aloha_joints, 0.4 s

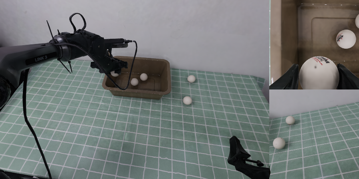R joints -7 2 2 1 16 7, 185 -319 166, 95 -11 -31, -15 -98 -12, 100. L joints -21 110 -85 1 42 -23, 450 132 139, 43 -12 -89, -1 -99 13, 39. Camera 34 -11 558, 61 8 -78, 14 -99 0
[-0.359, 1.920, -1.479, 0.010, 0.729, -0.400, 0.39, -0.119, 0.040, 0.040, 0.013, 0.275, 0.118, 1.00]

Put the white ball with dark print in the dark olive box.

[-0.561, 2.202, -1.832, 0.019, 0.799, -0.549, 0.33, -0.119, 0.040, 0.040, 0.013, 0.275, 0.118, 1.00]
